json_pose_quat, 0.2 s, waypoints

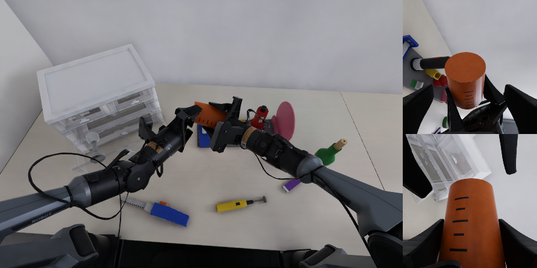R 358 -7 243, 63 73 -26, 59 -24 77, 67. L 318 43 265, 83 -51 -24, 11 -26 96, 93. Camera 3 -2 709, 53 3 -85, 7 -100 1
{"right": {"position": [0.358, -0.007, 0.243], "rotation": [0.020, 0.498, 0.617, 0.609], "gripper": 0.067}, "left": {"position": [0.318, 0.043, 0.265], "rotation": [0.513, 0.715, 0.327, 0.345], "gripper": 0.093}}

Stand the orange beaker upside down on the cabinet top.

{"right": {"rotation": [0.016, 0.497, 0.618, 0.609], "gripper": 0.026}, "left": {"position": [0.318, 0.044, 0.265], "rotation": [0.512, 0.715, 0.328, 0.345], "gripper": 0.094}}
